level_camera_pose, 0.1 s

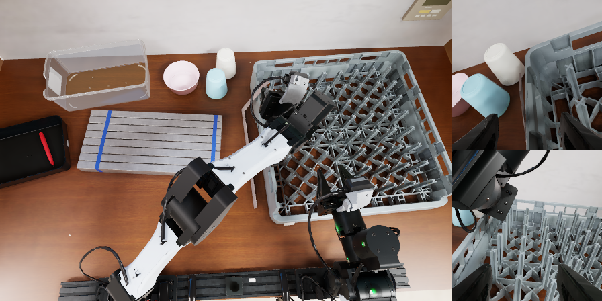R 246 604 184, -15 10 98, 99 -6 16, 48. L 127 639 425, -24 40 88, 92 39 7, 46. Camera 795, 0 93 37, 100 0 0
R561651296485510598599494516048 L532660356476540588592539507046

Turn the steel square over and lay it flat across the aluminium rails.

L530661361476541588592538507045
